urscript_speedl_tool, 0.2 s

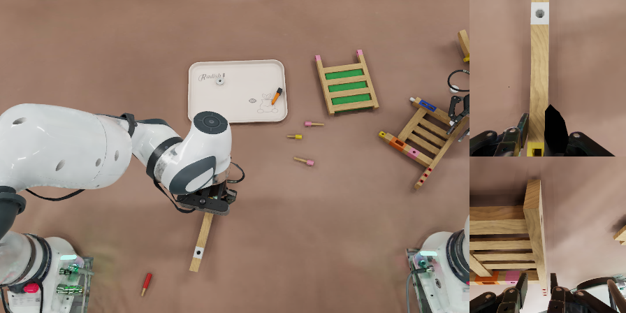R 599 961 419, -40 70 -58, 76 -10 -65, 28. L -89 999 230, -7 96 -26, -98 -2 21, 21. Camera 1034, -2 94 35, 100 2 0

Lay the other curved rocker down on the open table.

speedl(in_tool([0.001, 0.001, 0.002, 0.00, 0.00, 0.00]), a=5) # right
rq_move(170) # right
speedl(in_tool([-0.002, -0.001, 0.004, 0.00, -0.01, 0.00]), a=5) # left
rq_move(254) # left
